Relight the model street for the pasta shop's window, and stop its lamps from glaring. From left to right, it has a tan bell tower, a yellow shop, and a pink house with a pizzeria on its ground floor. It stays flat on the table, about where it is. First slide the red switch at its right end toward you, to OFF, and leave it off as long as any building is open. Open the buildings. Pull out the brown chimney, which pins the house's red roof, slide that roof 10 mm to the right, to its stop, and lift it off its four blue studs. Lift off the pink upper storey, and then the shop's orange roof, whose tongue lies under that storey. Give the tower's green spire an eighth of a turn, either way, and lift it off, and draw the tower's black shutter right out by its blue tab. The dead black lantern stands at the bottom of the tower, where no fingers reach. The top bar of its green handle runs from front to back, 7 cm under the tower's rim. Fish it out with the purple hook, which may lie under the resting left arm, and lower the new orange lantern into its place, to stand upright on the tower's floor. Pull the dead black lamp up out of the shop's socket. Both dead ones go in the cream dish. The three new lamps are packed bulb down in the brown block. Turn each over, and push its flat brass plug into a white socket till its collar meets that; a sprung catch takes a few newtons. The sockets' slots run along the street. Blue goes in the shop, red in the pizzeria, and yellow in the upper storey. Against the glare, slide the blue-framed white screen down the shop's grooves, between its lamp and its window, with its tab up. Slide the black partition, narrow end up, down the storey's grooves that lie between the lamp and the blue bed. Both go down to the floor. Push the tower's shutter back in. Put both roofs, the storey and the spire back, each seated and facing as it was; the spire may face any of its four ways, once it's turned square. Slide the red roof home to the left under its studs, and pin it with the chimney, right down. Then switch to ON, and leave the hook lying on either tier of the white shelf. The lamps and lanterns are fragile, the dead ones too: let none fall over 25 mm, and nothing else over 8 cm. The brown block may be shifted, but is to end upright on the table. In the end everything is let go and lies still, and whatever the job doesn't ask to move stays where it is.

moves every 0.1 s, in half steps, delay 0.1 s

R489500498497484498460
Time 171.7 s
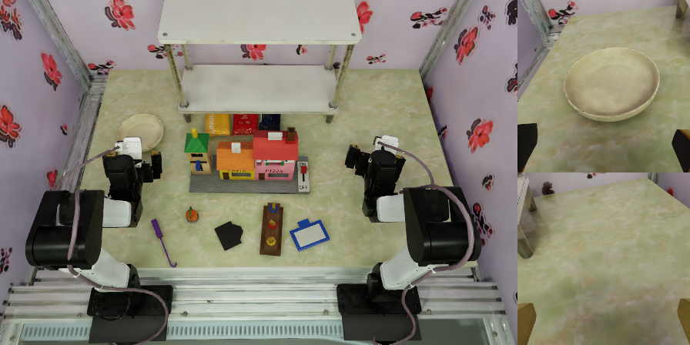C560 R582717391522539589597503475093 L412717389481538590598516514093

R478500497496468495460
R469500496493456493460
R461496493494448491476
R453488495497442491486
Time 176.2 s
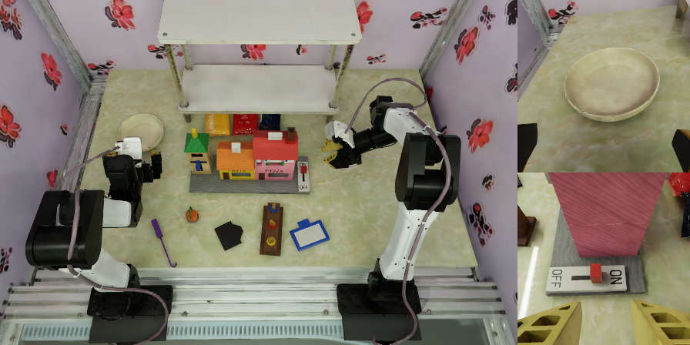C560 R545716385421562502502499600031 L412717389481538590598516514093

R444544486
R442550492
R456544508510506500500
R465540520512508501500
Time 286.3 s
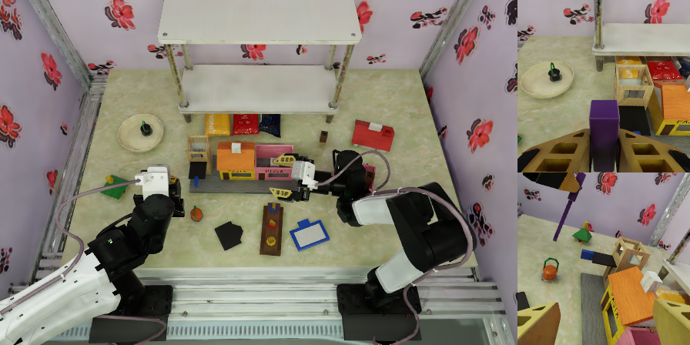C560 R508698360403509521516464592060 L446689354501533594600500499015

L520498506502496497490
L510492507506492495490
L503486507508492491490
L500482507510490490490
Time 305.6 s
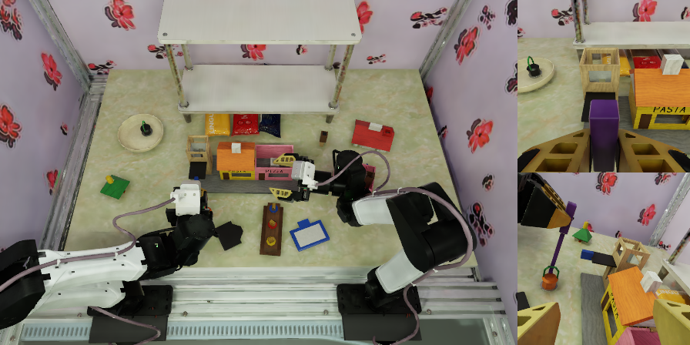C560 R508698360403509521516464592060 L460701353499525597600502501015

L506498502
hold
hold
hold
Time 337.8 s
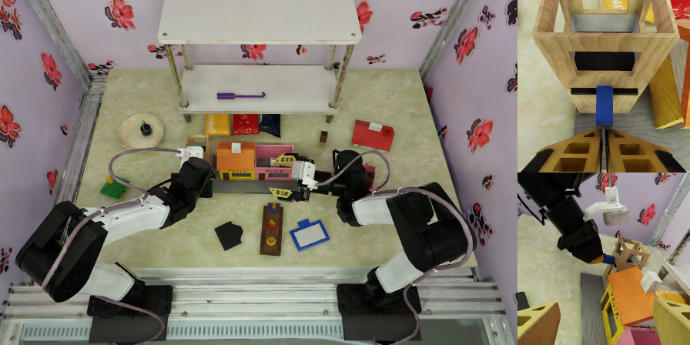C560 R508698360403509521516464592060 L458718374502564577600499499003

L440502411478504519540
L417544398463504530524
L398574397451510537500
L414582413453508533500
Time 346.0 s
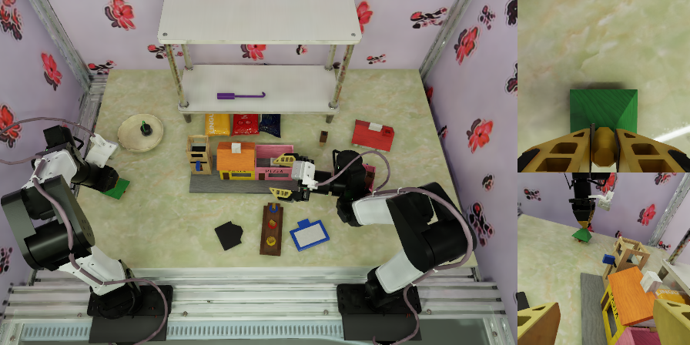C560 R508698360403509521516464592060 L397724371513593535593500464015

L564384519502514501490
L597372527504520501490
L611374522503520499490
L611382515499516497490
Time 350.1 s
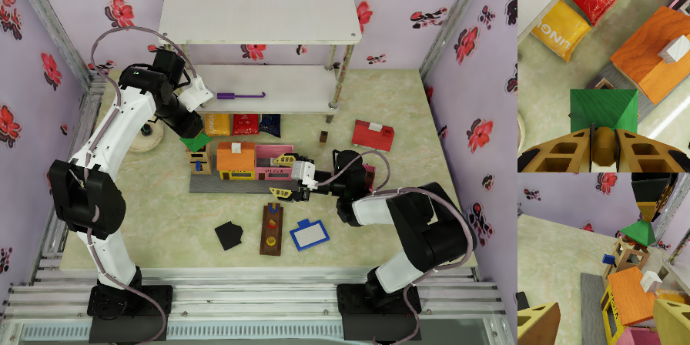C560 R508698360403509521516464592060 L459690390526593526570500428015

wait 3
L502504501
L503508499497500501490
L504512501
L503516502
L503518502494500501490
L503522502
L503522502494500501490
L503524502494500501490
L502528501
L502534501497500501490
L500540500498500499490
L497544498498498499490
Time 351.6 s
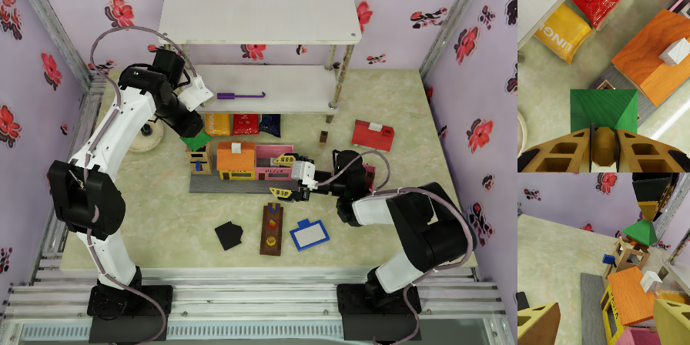C560 R508698360403509521516464592060 L459691390526593527570501428015

L498532496
L498516499
L497510501
L497512498
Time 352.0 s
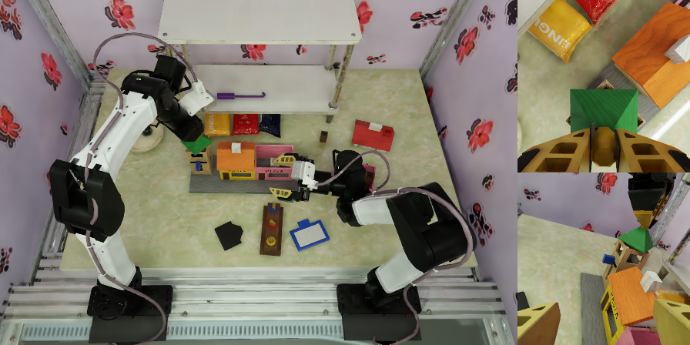C560 R508698360403509521516464592060 L459694390527593527570501428015

L497516498
L497514498
L498510499
L500506500
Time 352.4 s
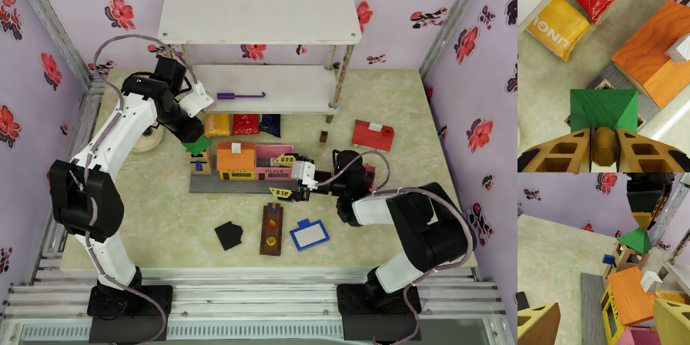C560 R508698360403509521516464592060 L459695390527593527570501428015

L501504498
L501504498
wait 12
L501504498500490500490
L504504498500478500490
L503504499500466500490
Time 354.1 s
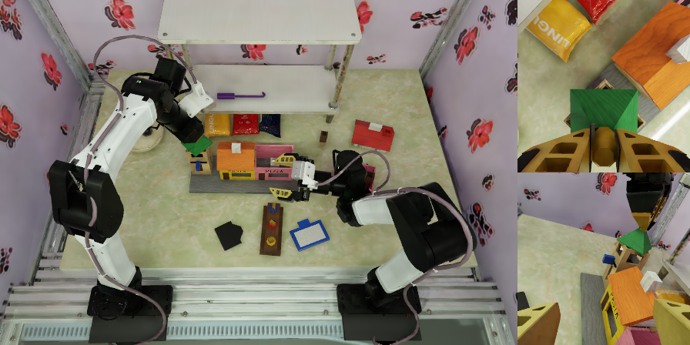C560 R508698360403509521516464592060 L459695390527592528572500430015

L504504501499460502490
L503506499497456501490
L503506499497454501490
L502504501497452501490
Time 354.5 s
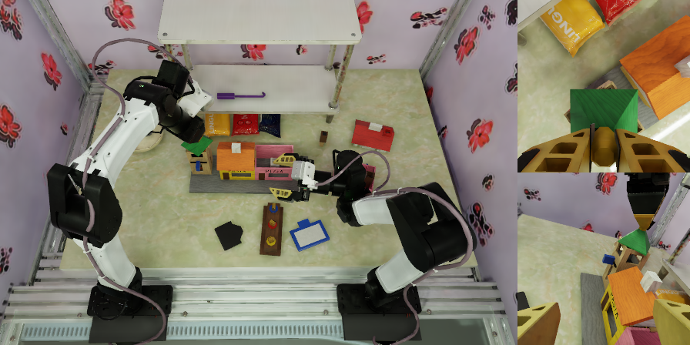C560 R508698360403509521516464592060 L458695390522592532583500444015

L502504501497452501490
L500504500497452501490
L500504500499452502490
L498506499499450502490
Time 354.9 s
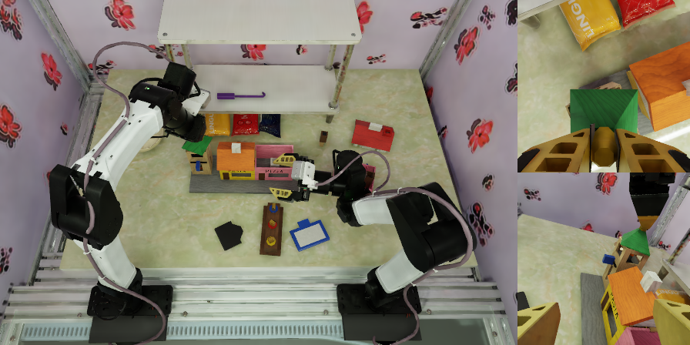C560 R508698360403509521516464592060 L459695390514592536593499464015

L498506499499450502490
L498506499497450501490
L498506499497452501490
L498506499496466502490
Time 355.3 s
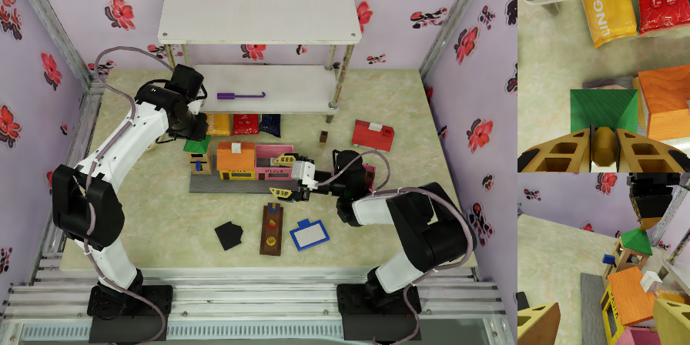C560 R508698360403509521516464592060 L458695390507592538599499483015

L498506499496478502490
L501506498495488504490
L504508498495492504490
L504508498495494504490
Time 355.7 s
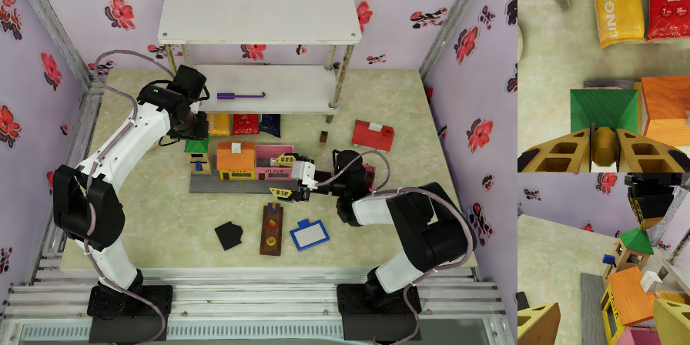C560 R508698360403509521516464592060 L458695390504592539600498496015

L504508498495496504490
L504506498495498504490
L503506499
L502506497
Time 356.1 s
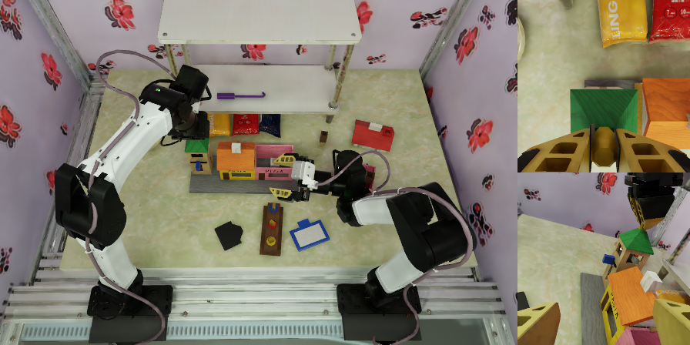C560 R508698360403509521516464592060 L458695390501592539600499499015

L501506498
L501504498
L501504498
L501504498
L501504498
L499504497
L499504497
L499504497
L499504497
L499504497
L499504497
L499504497
L499504497
L498504499
L499504497
L499504497
L498504499499500502531
L498504499499500502531
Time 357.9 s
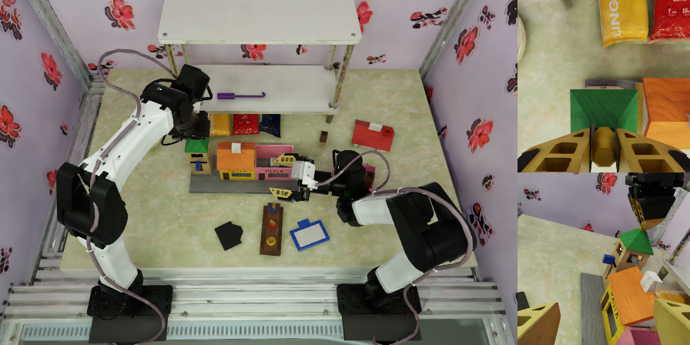C560 R508698360403509521516464592060 L458695390501592538600500499018

L498502499500500500524
L494494501
L495486504
L494484505504496498500
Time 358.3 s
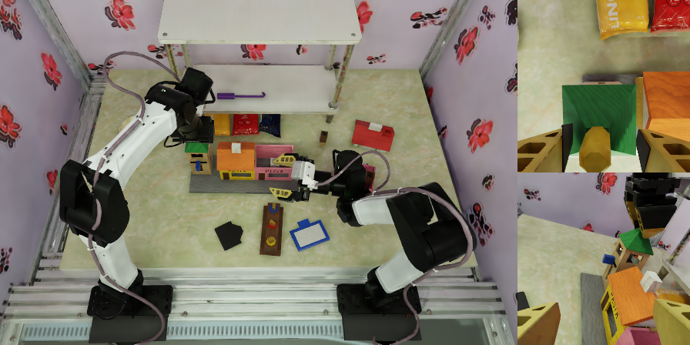C560 R508698360403509521516464592060 L459698389500593536600501497045

L494484505504496498500
L496456499504498498500
L499430494
L511414476505498496510
L523414455505498496510
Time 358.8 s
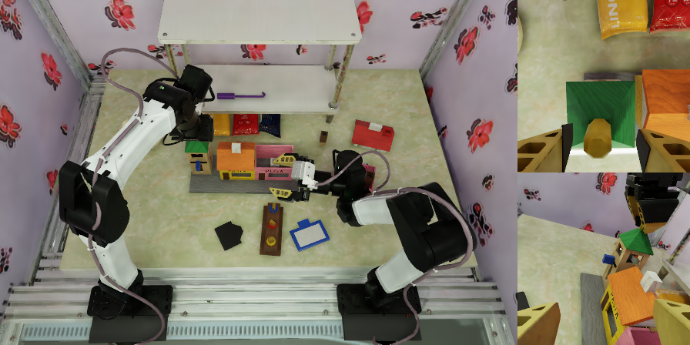C560 R508698360403509521516464592060 L459693389501593536600501497047

L542448439501496498505
L560464432500496500500
L566486467503494499500
L561504503503490499500
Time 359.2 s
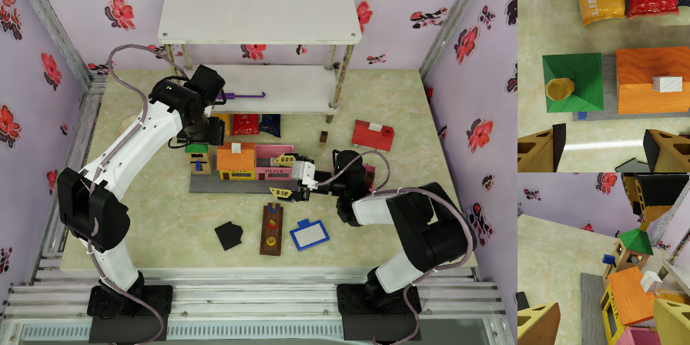C560 R508698360403509521516464592060 L468689380503594533600500493054

L538506523506486499500
L541528535503486502500
L552540538503490502500
L549528538506492502500
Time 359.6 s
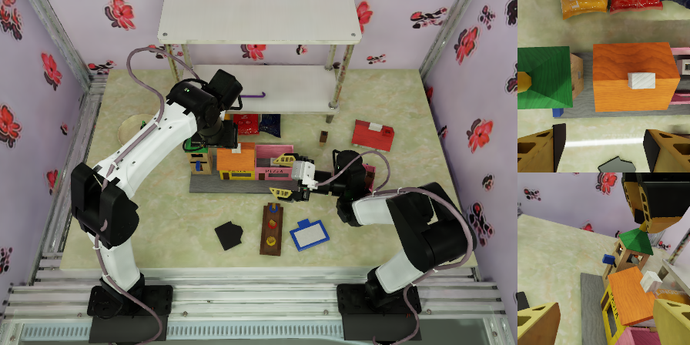C560 R508698360403509521516464592060 L475692380502595532600499495054

L551530542508492498500
L546528543511492498500
L541522543513492499500
L535528538513494499500
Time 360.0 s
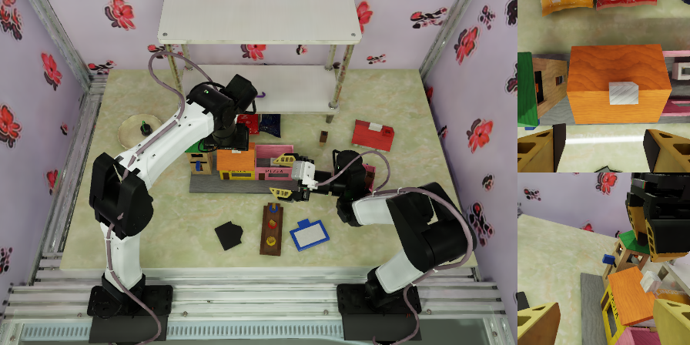C560 R508698360403509521516464592060 L481699382501596529600500496054

L524528536513494499500
L518526534511494498500
L511528527510494500500
L507534522506494502500
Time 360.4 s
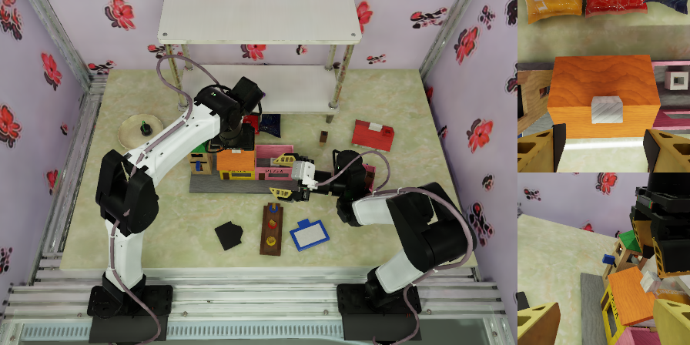C560 R508698360403509521516464592060 L484701385503595531600499496054

L505536521506494502500
L505534521506494502500
L505534521506494502500
L505534521506494502500
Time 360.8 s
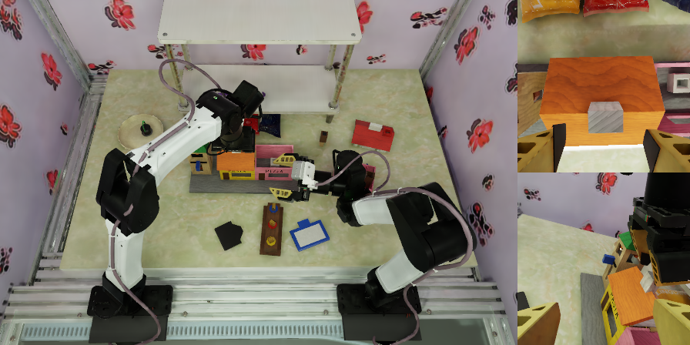C560 R508698360403509521516464592060 L484704385503595532600499496054

L505534521506494502500
L504528519506494502500
L504522519506494502500
L502518518506494502500
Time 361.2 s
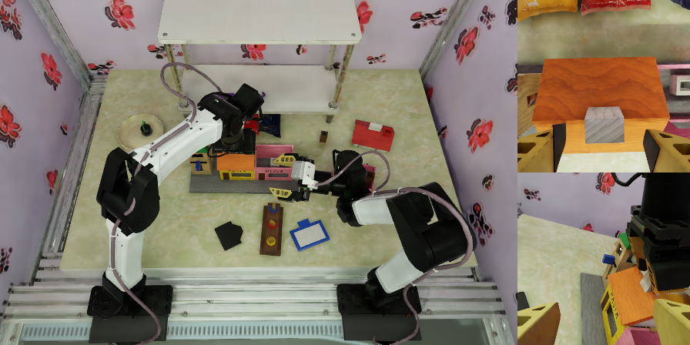C560 R508698360403509521516464592060 L484707386503595532600498496054

L503518517505494503500
L502518516505494503500
L500518514505494503500
L501514513505494503500
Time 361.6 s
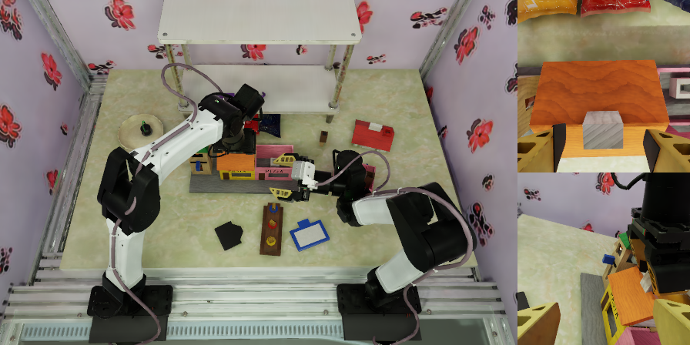C560 R508698360403509521516464592060 L485708386503595533600498497054

L502508508
L501502506
hold
hold
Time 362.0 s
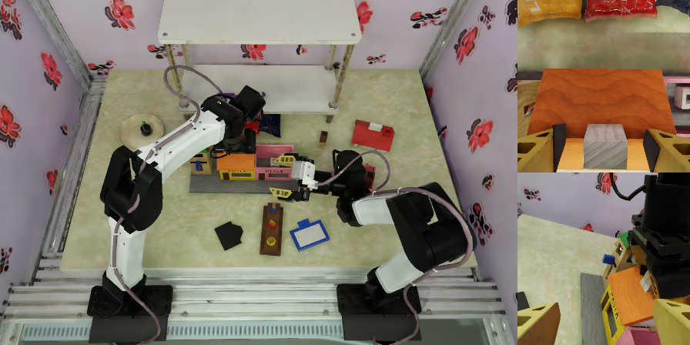C560 R508698360403509521516464592060 L484709388500594534600500499054

hold
hold
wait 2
L501498498498500499460
L501498498498500499460
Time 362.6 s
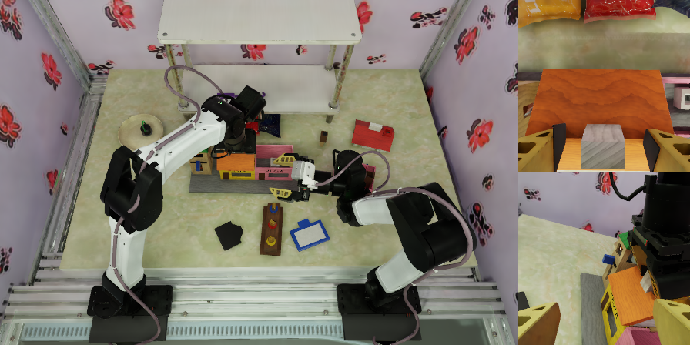C560 R508698360403509521516464592060 L485709388500594535600500499046

L501498498498500499464
L501498498498500499478
L501498498498500499478
L501498498498500499478
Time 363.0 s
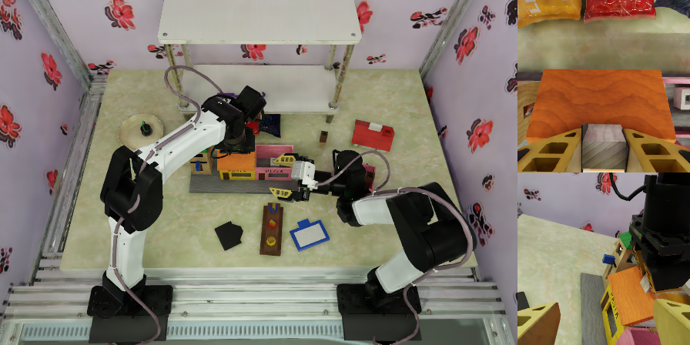C560 R508698360403509521516464592060 L485709388500594535600500499024

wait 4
L500478493
L502456487
L496434466
L490422447502500497490
L475418430505498496490
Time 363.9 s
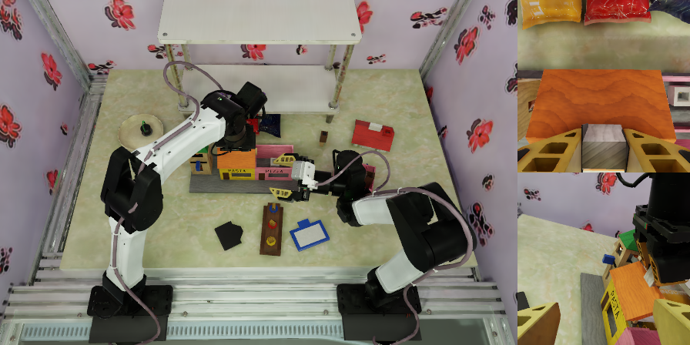C560 R508698360403509521516464592060 L485706387500594534600500500024

L462400421510496492490
L451396419514494490490
L447404421513492492490
L445418421512492493490
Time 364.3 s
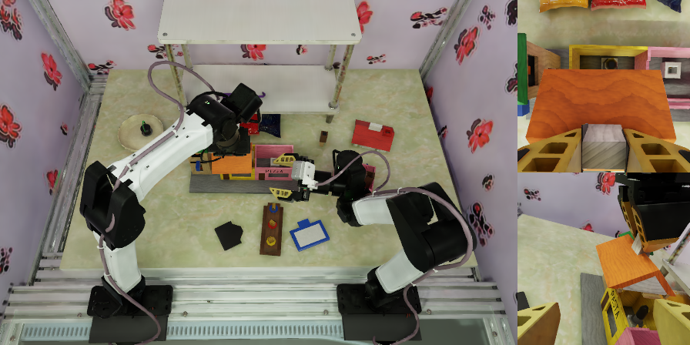C560 R508698360403509521516464592060 L482694376504593536600496501024

L444428423511490495490
L434438426510490500490
L427440429512488501490
L438456448511490502490
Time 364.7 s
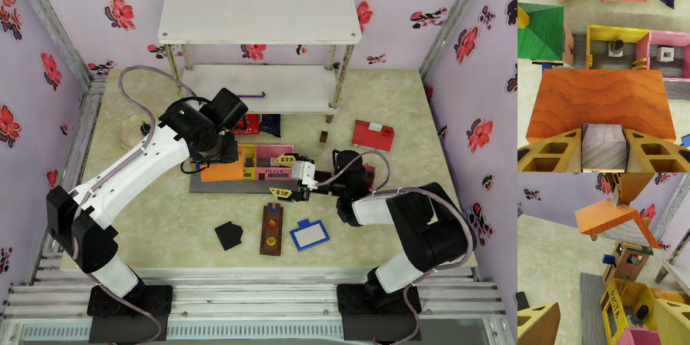C560 R508698360403509521516464592060 L476683366507592540600491504024

L431466453509488504490
L421472456508488503490
L427480462507490504490
L418480461508488503490
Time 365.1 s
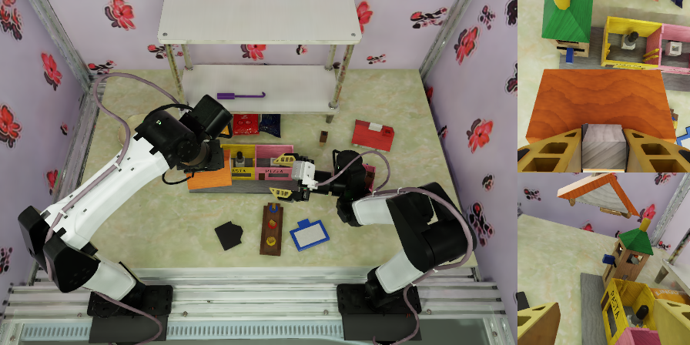C560 R508698360403509521516464592060 L469679358506591541599491507024

L407482463509486504490
L418490471507486504490
L413496472507488507490
L409506474505488506490
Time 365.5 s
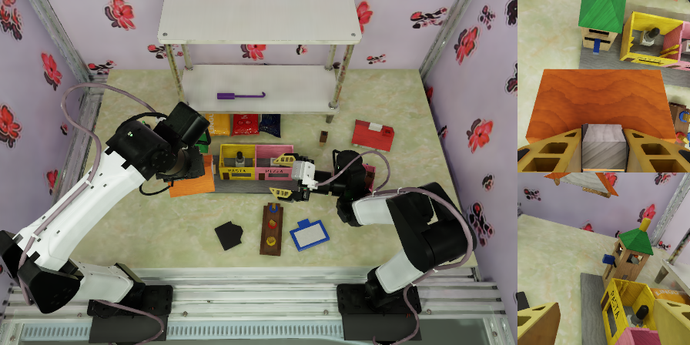C560 R508698360403509521516464592060 L459677353504590542599490512024

L420510479504490508490
L422518486505494506490
L426530491505496506490
L440530496504498505490
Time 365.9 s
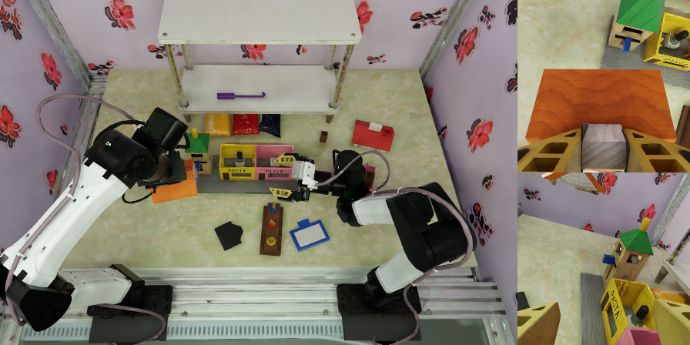C560 R508698360403509521516464592060 L448680350498591541598493520024

L456536508506502502490
L467544521508504498490
L471540521508504498490
L476544528508506498490
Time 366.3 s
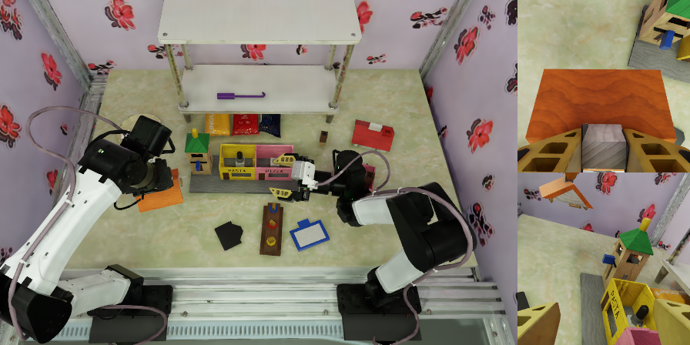C560 R508698360403509521516464592060 L439689350493593536597497525024

L482544536511506498490
L485540533511506498490
L482548534508506498490
L482556541508506498490
